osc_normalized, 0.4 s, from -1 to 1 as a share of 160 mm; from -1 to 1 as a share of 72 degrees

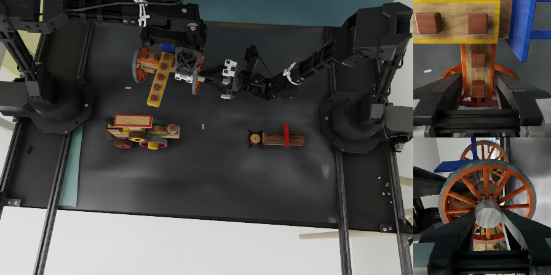R 80 15 112, 17 99 -3, -2 -3 -100, 28. L 87 54 145, 1 8 -100, 99 -16 0, 31. Camera -307 -14 811, 27 1 -96, 7 -100 1

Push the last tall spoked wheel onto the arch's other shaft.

[0.001, 0.003, -0.008, -0.002, 0.001, -0.002, 1.00, -0.001, -0.005, 0.000, -0.001, 0.001, 0.001, 1.00]
